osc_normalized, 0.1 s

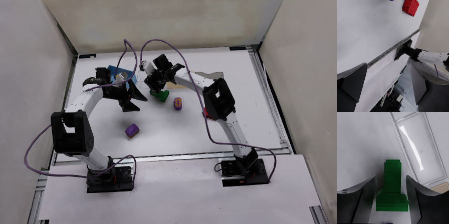R 446 89 69, 32 60 -74, 89 -46 2, 47. L 286 147 169, 16 -79 -59, 17 -57 80, 72. Camera -191 27 936, 48 -1 -88, -5 -100 -2

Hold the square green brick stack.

[0.000, 0.000, 0.000, 0.000, 0.000, 0.000, -0.09, 0.000, 0.000, 0.000, 0.001, 0.000, 0.006, -0.71]
